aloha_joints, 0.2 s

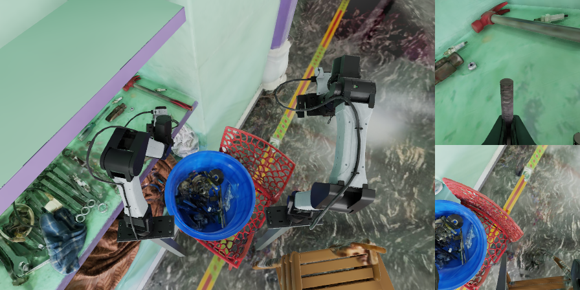R joints -14 76 98 -84 -7 -11, 269 -326 306, 48 0 -88, -2 -100 -2, 98. L joints -16 109 40 42 -37 4, 446 254 59, 85 37 -37, 25 -91 -34, 7. Camera -194 15 946, 49 -3 -87, -8 -100 -1
[-0.283, 1.905, 0.698, 0.726, -0.639, 0.069, 0.07, -0.240, 1.323, 1.716, -1.473, -0.114, -0.183, 1.00]

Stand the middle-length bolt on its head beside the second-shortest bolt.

[-0.365, 1.984, 0.638, 0.932, -0.848, -0.089, 0.00, -0.240, 1.323, 1.716, -1.473, -0.114, -0.183, 1.00]
